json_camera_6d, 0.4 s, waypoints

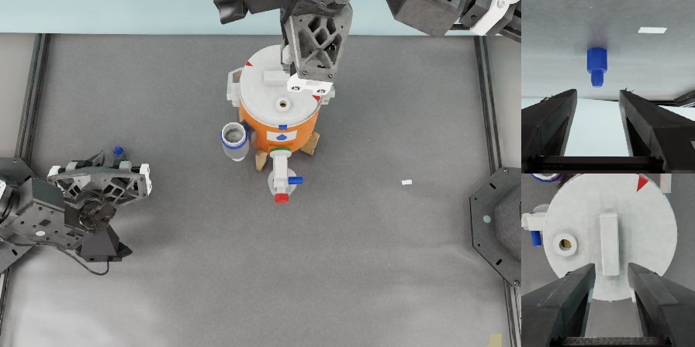R 38 -147 598, -25 26 93, 0 -96 27, 21. L -257 -25 804, -4 -49 87, -100 2 -3, 29. Camera 810, 0 -28 -96
{"right": {"position": [0.038, -0.147, 0.598], "rotation": [-0.969, -0.068, -0.236, 0.003, -0.964, 0.265], "gripper": 0.021}, "left": {"position": [-0.257, -0.025, 0.804], "rotation": [0.002, 0.873, 0.487, -0.999, 0.019, -0.030], "gripper": 0.029}}

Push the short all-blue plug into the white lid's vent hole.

{"right": {"position": [0.038, -0.147, 0.598], "rotation": [-0.969, -0.067, -0.236, 0.002, -0.964, 0.266], "gripper": 0.020}, "left": {"position": [-0.257, -0.037, 0.825], "rotation": [0.008, 0.874, 0.485, -0.999, 0.026, -0.029], "gripper": 0.028}}
